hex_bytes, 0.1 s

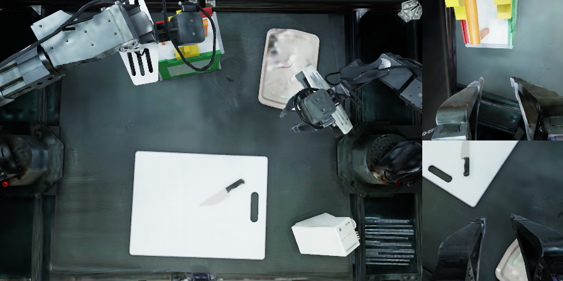R 190 681 89, -57 74 -36, -53 0 85, 29. L -127 606 230, -5 97 25, 19 26 -95, 32. Camera 856, 2 100 7, 100 -2 0

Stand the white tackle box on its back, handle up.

800800800800800800845800800800800800800774
